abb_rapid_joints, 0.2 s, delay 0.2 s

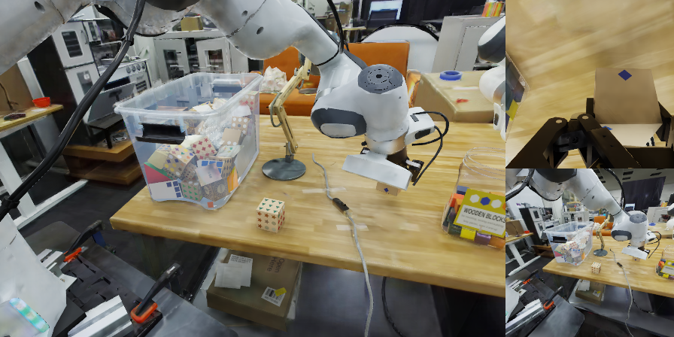R joints -16 59 -16 -81 71 160 -75, 699 -408 80, 52 -11 -85, 18 98 -1, 56. Camera -13 -469 485, 71 50 -49, 55 -84 -6
MoveAbsJ [-16.0,59.3,-16.5,-80.9,70.9,159.6,-75.0], vmax, fine, tool0;
g_MoveTo 55.7;

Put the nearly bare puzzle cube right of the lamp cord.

MoveAbsJ [-18.6,67.8,-14.0,-72.5,73.8,162.6,-74.9], vmax, fine, tool0;
g_MoveTo 16.6;
